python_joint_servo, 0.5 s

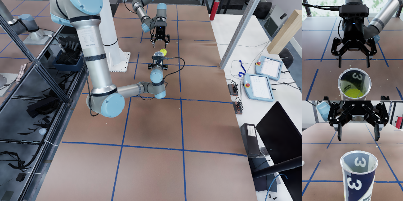R joints 40 -75 81 14 126 13, 404 -202 169, 1 88 -47, 100 -2 0, 87. L joints -32 -132 -87 -148 -121 -3, 408 -82 232, -1 -77 -64, -100 1 -1, 87. Camera 411 -1119 998, -4 57 -82, 100 6 0
right.servo_j([0.700, -1.301, 1.422, 0.246, 2.203, 0.231])
right.gripper.move(0.087)
left.servo_j([-0.558, -2.301, -1.524, -2.577, -2.109, -0.045])
left.gripper.move(0.087)

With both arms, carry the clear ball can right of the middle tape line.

right.servo_j([0.765, -1.361, 1.467, 0.280, 2.260, 0.260])
right.gripper.move(0.088)
left.servo_j([-0.603, -2.237, -1.635, -2.535, -2.158, -0.052])
left.gripper.move(0.088)
